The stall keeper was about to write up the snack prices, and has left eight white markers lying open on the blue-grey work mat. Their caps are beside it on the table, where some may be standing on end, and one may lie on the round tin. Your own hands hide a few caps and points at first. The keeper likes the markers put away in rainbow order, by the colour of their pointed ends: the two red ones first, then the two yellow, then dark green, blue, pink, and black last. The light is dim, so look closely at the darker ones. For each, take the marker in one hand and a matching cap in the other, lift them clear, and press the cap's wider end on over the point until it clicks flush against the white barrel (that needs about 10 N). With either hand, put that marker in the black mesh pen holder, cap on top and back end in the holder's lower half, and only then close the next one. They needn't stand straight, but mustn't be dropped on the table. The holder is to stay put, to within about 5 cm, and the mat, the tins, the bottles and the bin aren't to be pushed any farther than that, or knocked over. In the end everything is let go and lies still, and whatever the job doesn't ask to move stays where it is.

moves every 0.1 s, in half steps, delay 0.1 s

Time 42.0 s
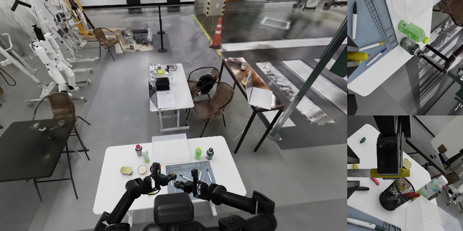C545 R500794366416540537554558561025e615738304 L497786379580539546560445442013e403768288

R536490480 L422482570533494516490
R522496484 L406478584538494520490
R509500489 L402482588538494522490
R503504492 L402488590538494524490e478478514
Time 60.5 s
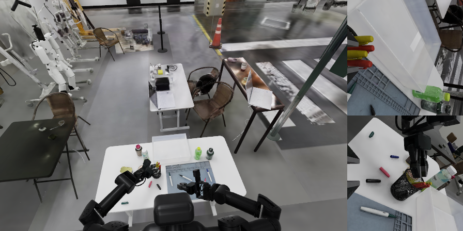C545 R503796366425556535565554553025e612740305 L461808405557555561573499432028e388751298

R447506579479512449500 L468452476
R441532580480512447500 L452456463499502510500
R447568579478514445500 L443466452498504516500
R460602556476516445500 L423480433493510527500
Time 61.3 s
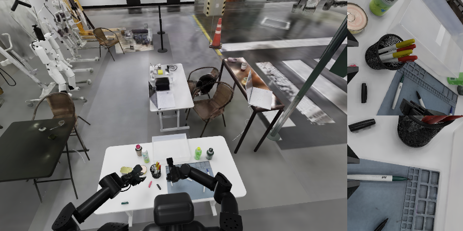C545 R490826386492598518597503525025e564749335 L432801378542579545559514420028e370728285

R502520502497504490500 L388534399481526542500
R503502506 L388558397478528540500
L391572396476528538500
R500498504 L408580406474528535500
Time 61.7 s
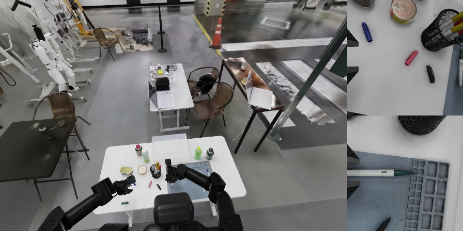C545 R490829386496599516597500523025e558749336 L412809361526592528538517409028e367717279

R500498504 L420582417472528535500
R498496504 L455576449473526529500
R498496502 L481570470473524523500
Re503490508 L501546490485516512500
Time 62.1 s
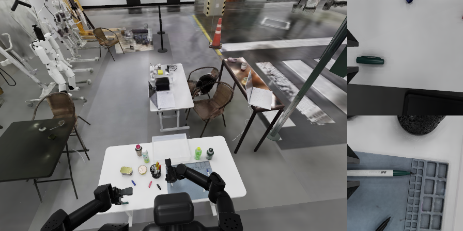C545 R490829386497599517597499523025e558748336 L398824347505600506515505401028e367721278

Re503488508 L504526500491508507500
L500510504496504504500e508522503
L502504502e504512496
hold
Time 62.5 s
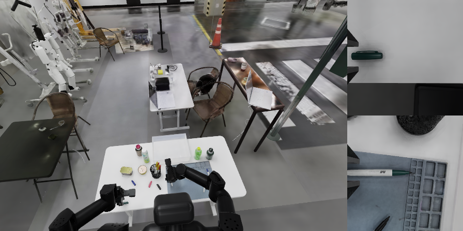C545 R490829386497598517597499523025e558747337 L398829347501600499509499400028e369728281

hold
hold
hold
hold
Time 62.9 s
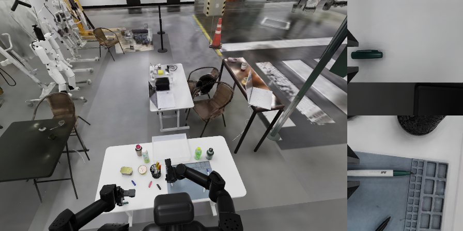C545 R490829386497599517597499523025e558747337 L398829346501600499509499400028e369728281

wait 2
R500504502 L502502502
R502506504 L502506502502498502500
R501520512500500500500 L506520503
R498530520 L512532501500498500500
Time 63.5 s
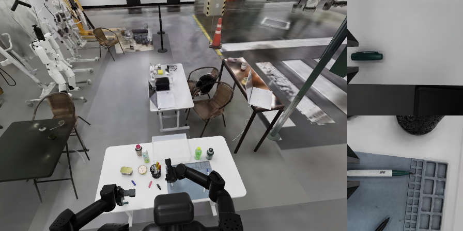C545 R489830387496598517597500523025e557747337 L398830347500600500510500401028e370729281

R500538522 L514542498
R499540524 L512544499
R500530516 L510534497
R501518510 L508522497
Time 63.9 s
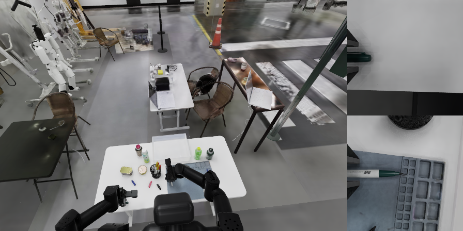C545 R488838391496598517597500523025e550746338 L401838347500600500511500401028e372734283

R503508506 L502510498
R504502502 L500504498
R502502500500500500475 L500502498500500502472
R502502500500500500475 L500502498500500502472
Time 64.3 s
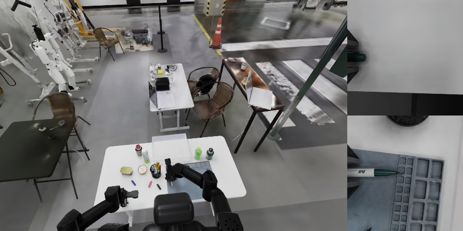C545 R488838392496599517597500523020e548746338 L401839348500600500511500401023e373736283

R502502500500500500486 L502502496500500500483
R502502500500500500490 L502500498500500500489
R502502500500500500490 L500500498500500500488
R502500500500500500490 L500502498500500500489
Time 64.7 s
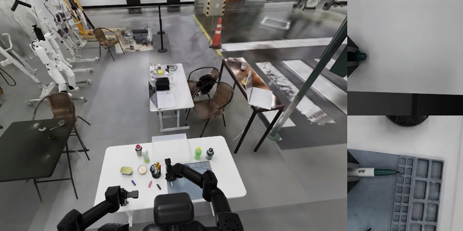C545 R488838392495598517597501523011e548746338 L401839347500600500511500401012e373736283

hold
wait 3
R500490498 L500490498
R500480498 L500480498
R496456500 L496454502
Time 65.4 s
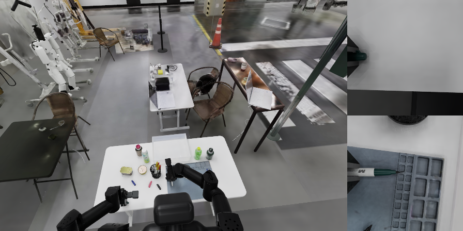C545 R489837392496599517597500523011e551746338 L402838346500600500511500401012e372734283

R494436501 L495434508502498500490
R491436507505498511490 L495428513507490493490
R491448505508496517490 L499434512509484487490
R498450498513494526490 L510424517512478481490
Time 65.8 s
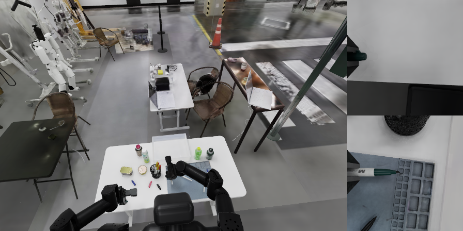C545 R489826392491598519597504524011e560745338 L402826347506600502517501402012e369726280

R497446490517494530490 L530414521515472473490
R504442478517494532490 L560406539515470471490
R501438470518492534490 L585404547511470469490
R508438467518492534490 L610402558512470465490
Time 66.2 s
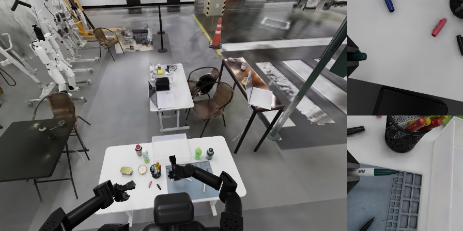C545 R490816390471591529593520530011e576746333 L413811350524597511537502407012e367719279

R508440461516492534490 L614400563512470465490
R510440461519494532490 L620398563510472465490
R510442461519494532490 L620398565508474463490e528574541
R510452461516492534490 L622406565506474460490e541592547
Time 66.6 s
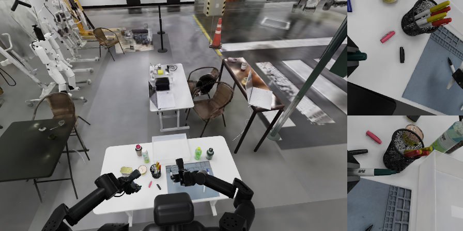C545 R492804383449577539585537538011e594747323 L437793360544587523556493418012e369725284

R512462463517494532490 L622420561505474458490
R512478461519494532490e550508429 L620444559503476458490
R510490459519494532490e542512428 L620462559501476456490
R515502457515496532490 L621482553497478455490
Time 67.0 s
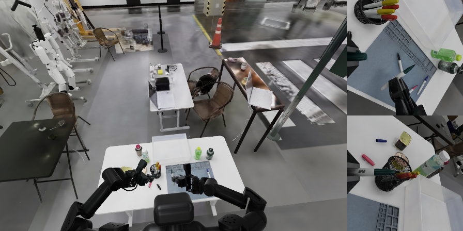C545 R495796375429553546570550551011e607747308 L465779373564568535567473431012e382746293

R514502459515494532490 L621492551495480455490
R514506463513496526490 L618498545493482457490
R513508469512498521490 L614500541491484457490
R508508479506498515490 L587500532492490467490
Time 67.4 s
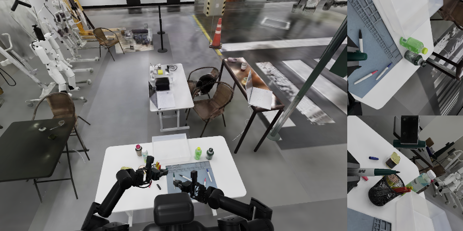C545 R497795369419533549558556559011e611748299 L486777383575550542565453440012e395759297

R505510489501500508490 L562502523494494477490
L531498515497496488490
L514500503
hold
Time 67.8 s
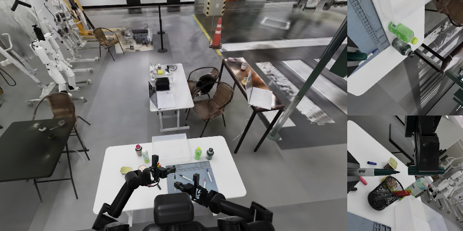C545 R498796367417528549555558560011e611749296 L497777386580541543559442445012e405766298

L498500504
L498500504
L498498504
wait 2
L500500502
hold
L501506494
L500514486
L501526474
